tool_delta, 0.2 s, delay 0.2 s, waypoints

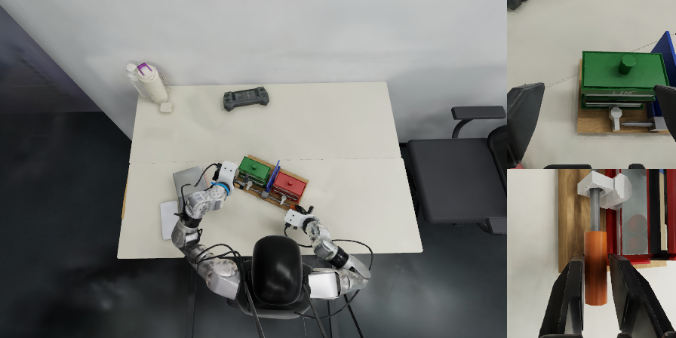R 162 1062 220, -29 70 65, 36 -55 76, 16. L -63 910 325, 34 60 73, 91 -1 -42, 79. Camera 1104, 0 94 34, 100 1 0

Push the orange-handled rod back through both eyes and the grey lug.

R515501508500501499484 L500500500500499500501
